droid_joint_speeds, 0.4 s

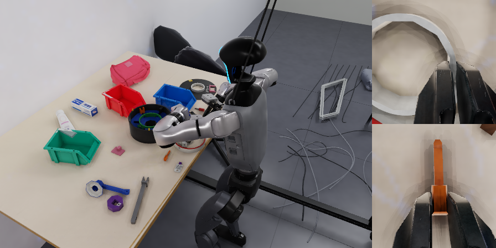R joints -2 -77 19 -21 38 14 38, 207 -145 13, 28 66 -69, 93 -38 1, 10. L joints -78 43 -79 -27 -8 46 -62, 190 28 22, -15 -20 -97, -80 60 0, 4. Camera -285 827 881, 40 -66 -64, -85 -52 0

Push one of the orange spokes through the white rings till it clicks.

[0.07, -0.23, -0.18, -0.18, 0.15, -0.01, 0.13, 1.00, -0.14, 0.08, -0.15, 0.19, 0.15, -0.84, -0.19, 1.00]
